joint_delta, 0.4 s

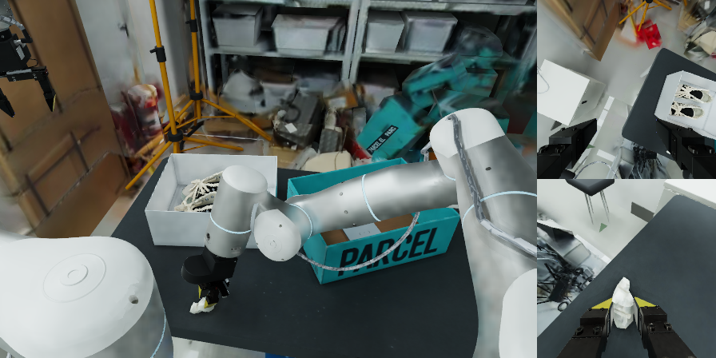R joints -87 7 -38 90 -70 47 32, 532 257 25, -22 27 -94, 76 65 0, 25. L joints 91 85 -39 61 108 -35 -89, 714 721 425, 1 -3 -100, 46 -89 3, 84. Camera 64 5 830, 77 15 -63, 19 -98 0

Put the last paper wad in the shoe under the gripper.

R517526531515472452516493
